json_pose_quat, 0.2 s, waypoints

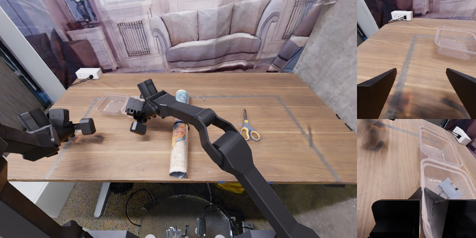R 488 225 53, 37 68 -63, 92 -17 35, 0. L 434 456 69, 87 10 -48, 12 -99 1, 86. Camera 6 22 541, 69 1 -73, 0 -100 -1
{"right": {"position": [0.488, 0.225, 0.053], "rotation": [0.127, -0.646, -0.631, -0.410], "gripper": 0.000}, "left": {"position": [0.434, 0.456, 0.069], "rotation": [0.028, -0.859, -0.054, -0.508], "gripper": 0.086}}

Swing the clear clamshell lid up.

{"right": {"position": [0.488, 0.225, 0.047], "rotation": [0.128, -0.642, -0.634, -0.411]}, "left": {"position": [0.435, 0.458, 0.067], "rotation": [0.030, -0.859, -0.054, -0.509]}}
